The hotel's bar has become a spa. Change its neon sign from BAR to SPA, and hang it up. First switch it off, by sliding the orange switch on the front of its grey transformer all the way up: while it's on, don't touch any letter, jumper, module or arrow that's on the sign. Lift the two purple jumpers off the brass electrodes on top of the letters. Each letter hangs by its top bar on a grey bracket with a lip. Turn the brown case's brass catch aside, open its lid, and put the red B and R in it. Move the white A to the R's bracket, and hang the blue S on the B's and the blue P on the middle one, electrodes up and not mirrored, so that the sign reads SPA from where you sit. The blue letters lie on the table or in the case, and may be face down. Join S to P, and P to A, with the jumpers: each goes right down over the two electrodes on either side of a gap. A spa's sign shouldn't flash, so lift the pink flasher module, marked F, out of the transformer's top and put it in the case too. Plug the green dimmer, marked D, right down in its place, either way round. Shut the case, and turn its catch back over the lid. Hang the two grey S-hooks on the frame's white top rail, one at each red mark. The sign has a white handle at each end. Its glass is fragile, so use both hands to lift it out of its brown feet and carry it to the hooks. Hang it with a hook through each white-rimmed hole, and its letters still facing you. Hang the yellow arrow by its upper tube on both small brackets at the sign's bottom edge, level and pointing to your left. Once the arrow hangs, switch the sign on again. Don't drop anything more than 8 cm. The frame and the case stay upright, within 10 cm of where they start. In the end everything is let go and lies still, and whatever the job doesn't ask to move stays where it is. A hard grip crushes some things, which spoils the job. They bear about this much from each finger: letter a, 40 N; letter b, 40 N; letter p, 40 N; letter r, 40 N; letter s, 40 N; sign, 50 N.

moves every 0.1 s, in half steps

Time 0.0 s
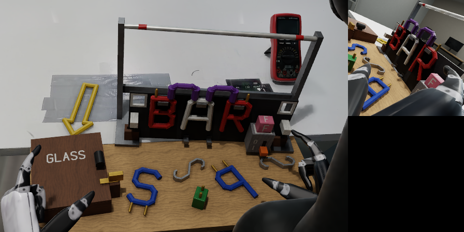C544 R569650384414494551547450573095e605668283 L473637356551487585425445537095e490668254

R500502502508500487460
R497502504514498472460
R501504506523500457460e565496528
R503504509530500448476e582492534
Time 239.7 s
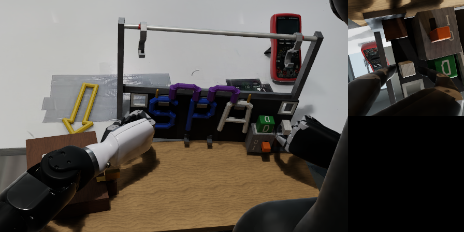C544 R580658412472532591405478479030e647646327 L498659409495516599600502505028e443643313

L510500499
L508500501
L504500501
hold
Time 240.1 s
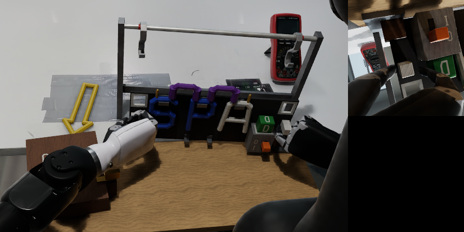C544 R580658412472532591405478479030e647646327 L499659409495516599600501504029e444643313

hold
hold
R500500500500500500468 L500500500498500498468
R500500500500500500468 L500500500498500498468
R500500500500500500485 L500500500500500500487
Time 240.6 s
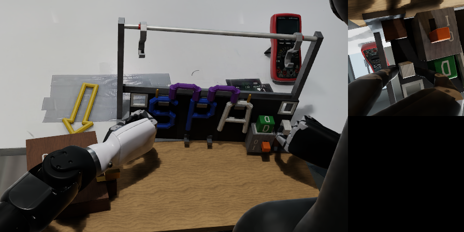C544 R580658412473532591405478479019e647646327 L499659409496517598600501504016e444643313

R500500500500500500485 L502500500500500500487
R500500500500500500485 L500500500500500500487
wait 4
R500494502 L500494502
R501488504 L499490504
R501476504 L497474504
R502462502 L497460504
R500450500 L498448502
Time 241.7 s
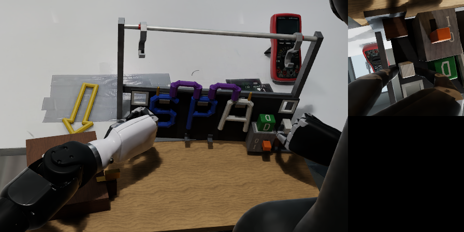C544 R580657412474535590404479481019e648644328 L499657409495520598600501504016e443642314

R500442502e524468516 L498440502
R500440502e526464518 L498440502
R500438502 L498442502
R498448516 L495450518e485464522
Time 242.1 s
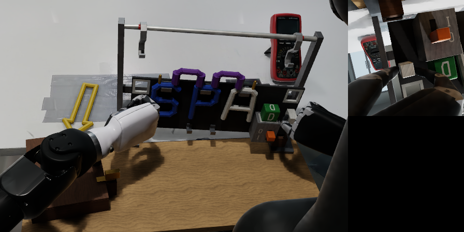C544 R580649412474535590404478480019e652639330 L499649410496519598600501504017e441638316

R498458530 L496462530502498500490e491464531
R498470526e504474529 L494472525
R497472522e506472527 L495474521
R497472520 L495478519
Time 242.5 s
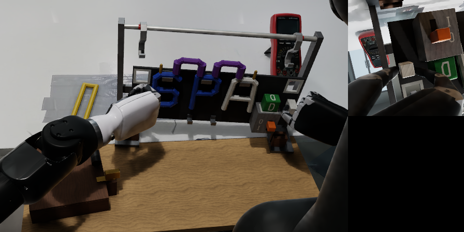C544 R580646417474535590404478480019e652636334 L499646413495520598600501504016e440634320

R497472522 L493476523
R497474518 L495478521e495476519
R498480512 L496484514e494476515
R496480512e504480517 L496484514
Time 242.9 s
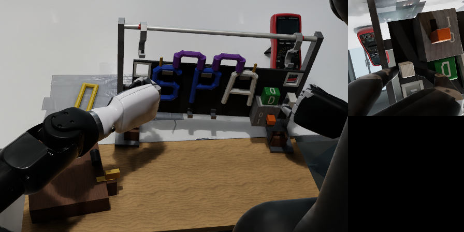C544 R580645419474535590404479481019e652635337 L499645416495520598600501504016e440632322

R496480514e503478519 L494482515
R496476516 L493480517
R498476512 L496480516
R499480508 L497484510
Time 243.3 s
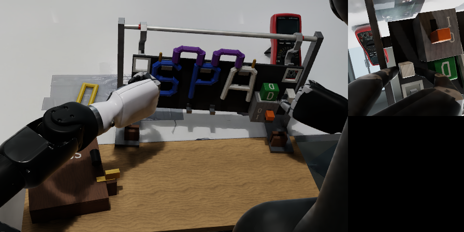C544 R580644421474534590404479480019e652632339 L499643418495519598600502505016e440630324

R499484504 L497488506
R500486502 L497490504
R500486502 L497490504
R500486502 L497490504
R498486502 L497490504
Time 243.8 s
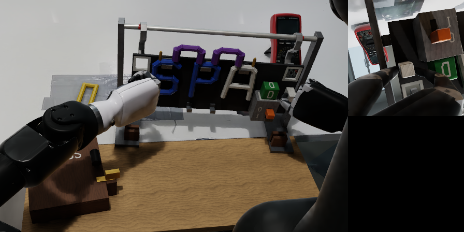C544 R580643422473534590404479480019e652632340 L499643418495519598600501505016e440630324

R498490500 L497492504
R498492500 L498494502
R498494500 L498496502
R498496498
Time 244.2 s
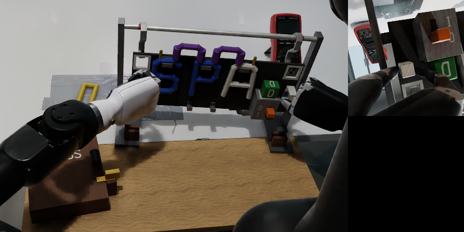C544 R580642422473533590404479480019e652632340 L499642419495518598600501505016e440630324

hold
hold
hold
hold
R496498499498500498490 L498504502498500498490
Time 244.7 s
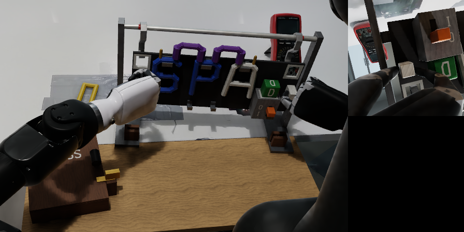C544 R580642422473533591404478480019e652631340 L499642419495518598600501504016e440630324

R494498501497500495490 L495506505496500497490
R495498507 L495504509
R498500514 L500502514
R498502512 L502502510
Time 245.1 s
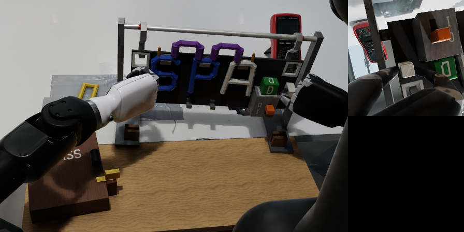C544 R579641423474534590404479480019e652630341 L498642420496519598600500504016e441629325

R500504512 L502504510e500488512
R498506514e498488514 L500504512e502486514
R498506516e495486518 L500502514
R497500518 L500500516
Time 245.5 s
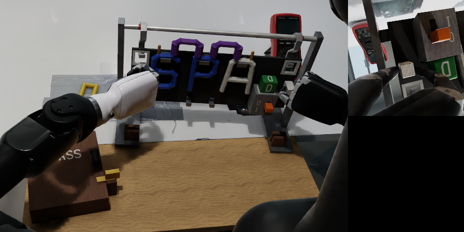C544 R579641426474534590404479480019e651629343 L498642423496520598600500504016e441628327

R498506512 L501506510
R499514506 L501514504
R499520504 L500520502
R499522504 L502522500
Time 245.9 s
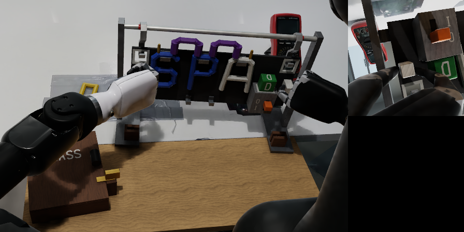C544 R579642427474534590404479480019e650629344 L498643424496519598600500504016e442628328

R499524504 L502522500
R500524502 L502522498
R502520502 L502518498
R502514500 L502514498
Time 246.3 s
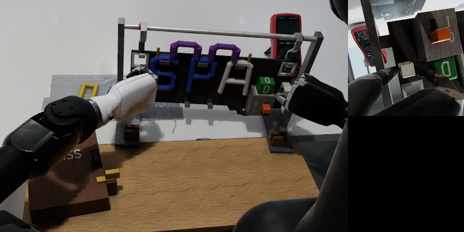C544 R579644427473534590404479480019e649630344 L498645424495519598600500505016e443629328

R502510500 L502508498
R502510500 L502508498
R502508500 L502508498
R502508500 L503508496
R500508500 L503506496
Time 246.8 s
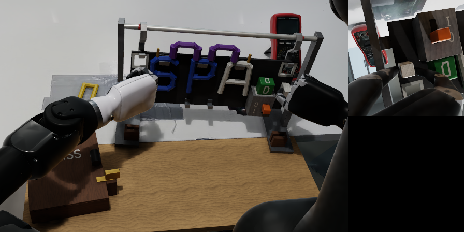C544 R579645427473534590404479480019e649630344 L498646424495520598600500505016e443630328

R502506500 L502504498
R502504500 L502504498
R502504500
R502504500
R502504500
R500504500
R500504500
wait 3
R500502500500502500520 L500500500498500500521
R502502500500502500520 L500500500498500500521
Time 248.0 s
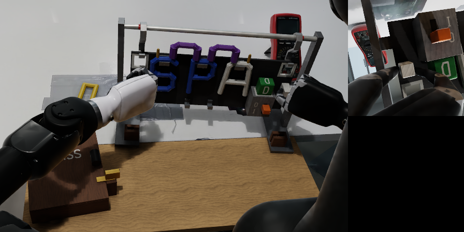C544 R579645427473534590404480479024e649630344 L498646424495520598600500505021e443630328

R500500500500500500515 L500500500500500500514
L498500500500500500505
L498500500
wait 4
R504500488 L498498490
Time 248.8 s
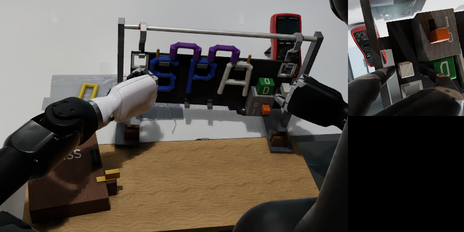C544 R578645427473534590404480479030e649630344 L498646424495520598600500505028e443630328

R507502477498500502500 L499496480
R512498457 L496498457
R516494444 L493502440
R512496459 L461524450496498501500
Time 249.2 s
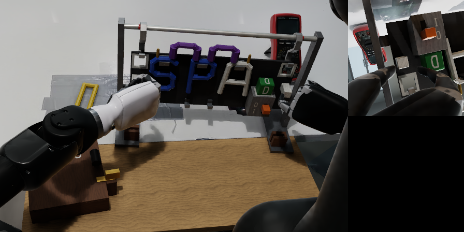C544 R579643419472534590405479479030e653630340 L499645416497519598600499504028e439629324

R509504483 L430542469493496503500
R504502499 L404556508473488508500
R504500503 L398560535452482511500
R504500503 L406554559448480506500
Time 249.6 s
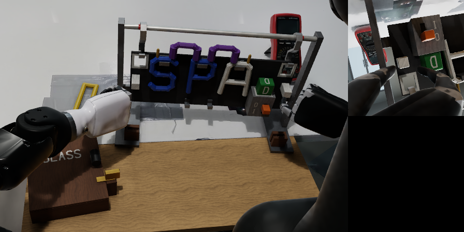C544 R579643418472534590405479479030e654630338 L482657418487542590599505512028e437626323

L415548568450480499500
L439554560457480490500e541458577
L458550552466482485500e550466574
L470538538477488491500
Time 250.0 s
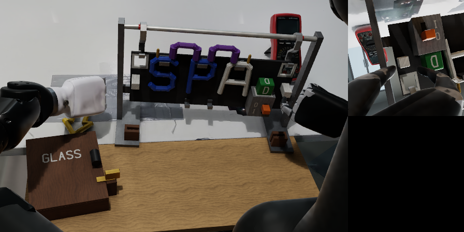C544 R580643418473534590405479479030e654630338 L470667427482566573597502522028e442619334

L482528526483490491500
L498516512491496495500
L503506505
L506500501
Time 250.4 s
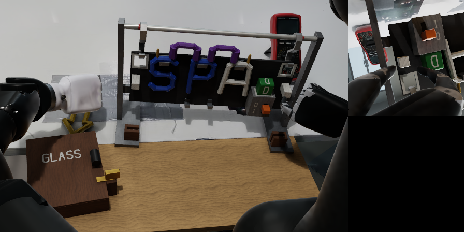C544 R580643418473534590405479479030e654630338 L468671430481571568596501526028e447619339

L504500501
hold
L504502499
L504502499
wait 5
L499508504502500500531
L499514508502500500531
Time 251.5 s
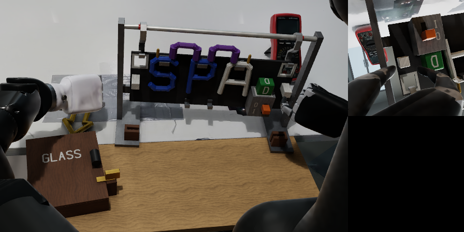C544 R580643418473534590405479479030e654630338 L468672431482571568597500526048e448619340

L497520510500500500518
L497520510500500500505
L497514510
L499508510e512492514
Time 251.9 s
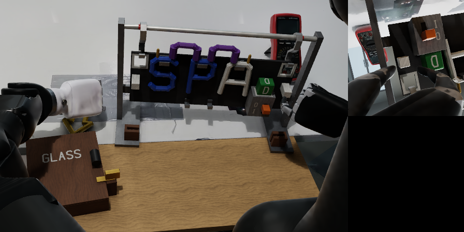C544 R580643418473534590405479479030e654630338 L468676432483572567597499526056e452620342

L497508510e514490514
L493510509
L497510510
L499506506
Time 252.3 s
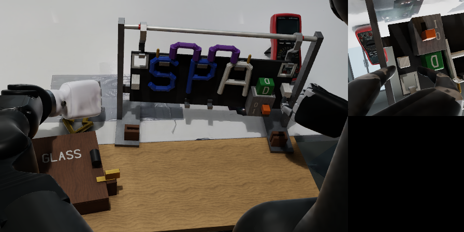C544 R580643418473534590405479479030e654630338 L468677433482572568597500526056e456620345

L500504502
hold
hold
hold
L498502502502500502460
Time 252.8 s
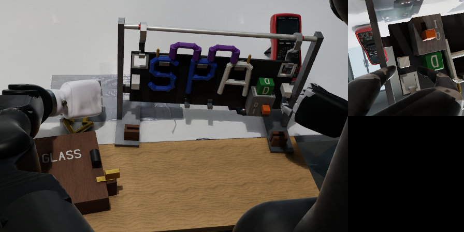C544 R580643418473534590405479479030e654630338 L468677433482571568597500526049e456620345

L498502502502500502460
L498502502500498500461
L498502500500498500461
L498502500500500500461
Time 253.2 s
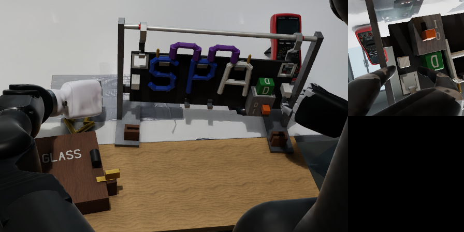C544 R580643418473534590405479479030e654630338 L468677434482571568597500525043e456620345

hold
hold
hold
hold
L500482500
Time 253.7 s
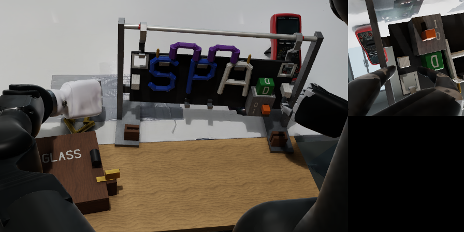C544 R580643418473534590405479479030e654630338 L468677434482571568597500526043e457620346

L500462500
L494444489496508512490
L485432480493516521490
L485422463491528533490
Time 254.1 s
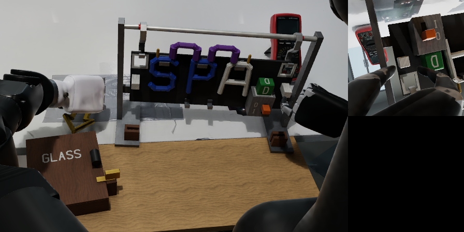C544 R580643418473534590405479479030e654630338 L469672430482573566598508519043e450614343

L485422451488536539490e455386493
L484430443490542539490e466378495
L482436445492546539490
L490446444493550535490
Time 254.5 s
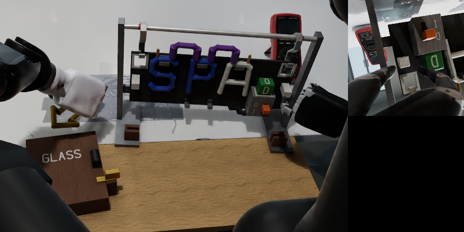C544 R580643418473534590405479479030e654630338 L467662419480573565593535489043e443594342

L500454443491550531490
L512462447494552525490e503422496
L519468452499554520490e508426499
L532472460504558517490
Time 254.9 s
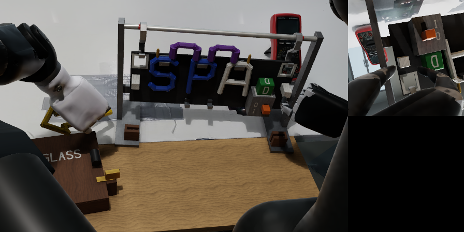C544 R580643418473534590405479479030e654630338 L470656406493573568571552452043e444581342

L545476466506558513490
L566484479515556506490
L578488489520556499490
L591496499527554494490e518494513
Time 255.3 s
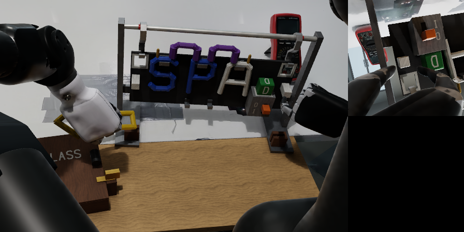C544 R580643418473534590405479479030e654630338 L480655402514568572548559435043e444577342

L601502511534550491490e523504520
L610506520538544491490
L615506527542540488490
L616512534546536487490
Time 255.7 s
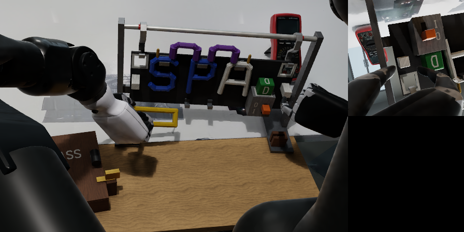C544 R580643418473534590405479479030e654630338 L502655409544540580530578445043e450581347

L614516537548530487490
L612518537550524487490e538568528
L610520537550522487490e550566532
L595522530548516487490
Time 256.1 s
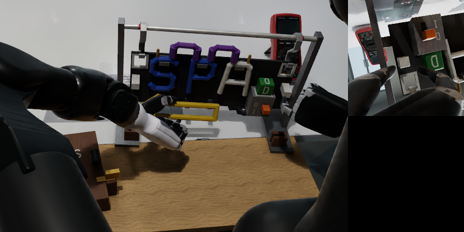C544 R580643418473534590405479479030e654630338 L522658417559505580530591472043e459591353

L581522526546514491490
L555520512533510497490
L535508509524508502490
L515500506514504500490e535496511
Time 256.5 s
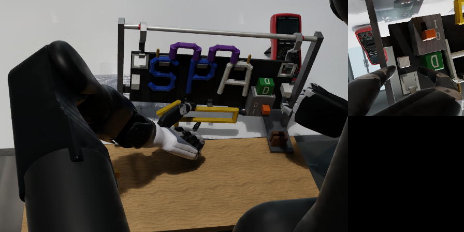C544 R580643418473534590405479479030e654630338 L532662419564487576532594489043e472593359

L503498505506500501490
L503492505
L503490505
L503492505
